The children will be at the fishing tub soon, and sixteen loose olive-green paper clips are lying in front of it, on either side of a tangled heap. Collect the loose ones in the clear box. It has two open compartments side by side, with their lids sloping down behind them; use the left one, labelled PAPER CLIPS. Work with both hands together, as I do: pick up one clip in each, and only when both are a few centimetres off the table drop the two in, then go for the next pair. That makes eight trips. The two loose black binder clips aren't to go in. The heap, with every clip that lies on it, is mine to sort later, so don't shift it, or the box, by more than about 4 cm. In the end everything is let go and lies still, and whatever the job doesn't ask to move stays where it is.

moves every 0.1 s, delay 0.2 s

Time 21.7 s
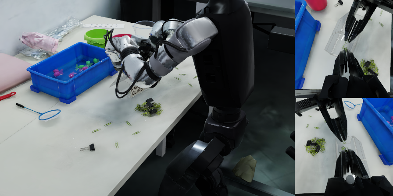C531 R489675575444564448432501574005e559644587 L487673568521580557594500465006e498639504

hold
R500499500500500500530 L500499500500500500529
R500498500500500500530 L500499500500500500529
R518491510496506503522 L500497479502495499521
R536484520493514505500 L500495458504491498500
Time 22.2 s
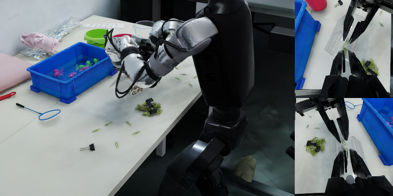C531 R489674575444564448432501573030e562645587 L487673568522580557593500464030e499640501

R550480528491527510500 L500492439507479497500
R549476529491537513500 L502488437509472498500
R547480531496542510500 L501490440506467500500
R545484532500544505500 L497493443501466502500
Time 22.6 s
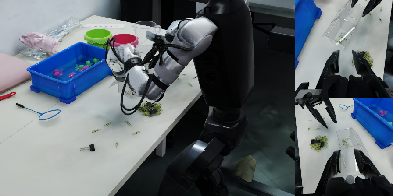C531 R503673581431557456450505586034e575647583 L487674552514578562598498480034e504644489

R544497530503542495500 L496503448495468501500
R545509527503541488500 L495511449491470501500
R540524522501538479500 L497523457488474499500
R537536517498536474500 L499533460486476497500
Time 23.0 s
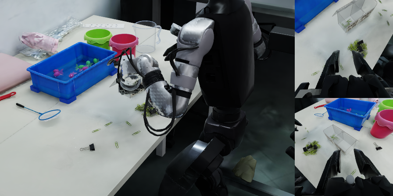C531 R520670591417556501505505600034e591650567 L488674531487578561597498523034e519648475

R529548510495529474500 L500539472489482496500
R523556504493523476500 L502543481491489496500
R515553499494513483500 L502537491495495498500
R510545496497505490500 L503531495497499499500
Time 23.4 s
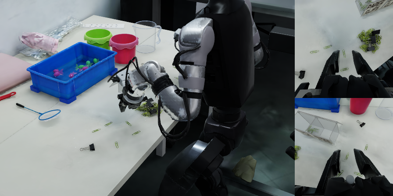C531 R529682597440575527543502590034e588652561 L487685522477585547589499545034e526649474

R506530495499500496500 L504523497
R503520495 L505517498
R502511495 L506511498
R503508495 L506507498
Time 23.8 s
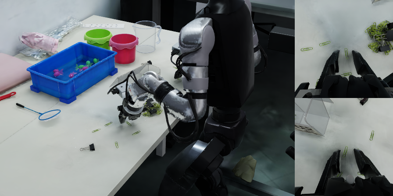C531 R531693597446579529548500588034e586653558 L486692521476586546589501546034e530651476

R504505494 L507506497
R505505494 L507506497498500497500
R504504494 L507506497498500497500
R504504495 L508506497498500497500
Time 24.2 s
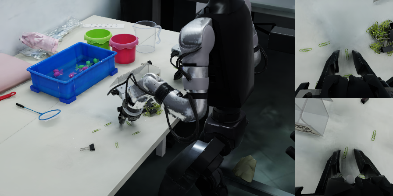C531 R530694597446579529548500588034e586653558 L485693522475585546589501546034e530651476

R504504495 L507505497
R504504496 L506505496
R502503497 L506505496
R502503498 L506505496
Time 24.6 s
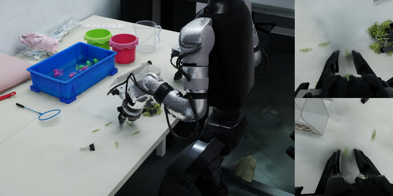C531 R531694597446579529547500588034e586653557 L485693522475585546589501546034e530651476

R502502498 L506505496
R502503498499500499465 L506505496499500498466
R502503499499500499465 L506505496499500498466
R503503501500501498479 L503505494498499499480
